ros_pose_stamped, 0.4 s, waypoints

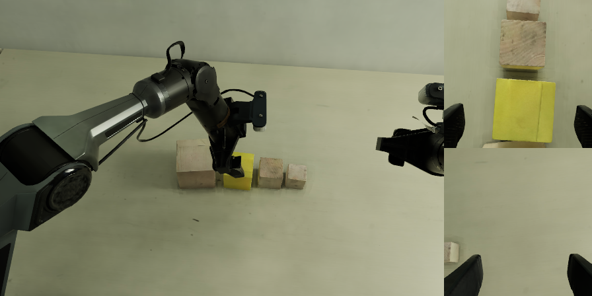R 337 -326 222, 60 -4 -80, -8 -100 -1, 71. L 379 -37 99, 1 -38 -93, -100 -5 1, 91. Camera -11 -45 702, 55 6 -83, 11 -99 0
right_pose: {position: {x: 0.3370, y: -0.3258, z: 0.2225}, orientation: {x: 0.948, y: -0.039, z: 0.314, w: 0.010}}
right_gripper: {position: 0.0709}
left_pose: {position: {x: 0.3790, y: -0.0369, z: 0.0993}, orientation: {x: 0.710, y: -0.677, z: 0.137, w: 0.136}}
left_gripper: {position: 0.0914}

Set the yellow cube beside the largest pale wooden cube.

right_pose: {position: {x: 0.3362, y: -0.3259, z: 0.2234}, orientation: {x: 0.949, y: -0.038, z: 0.314, w: 0.013}}
right_gripper: {position: 0.0716}
left_pose: {position: {x: 0.3569, y: -0.0192, z: 0.1493}, orientation: {x: 0.809, y: -0.552, z: 0.158, w: 0.125}}
left_gripper: {position: 0.0926}
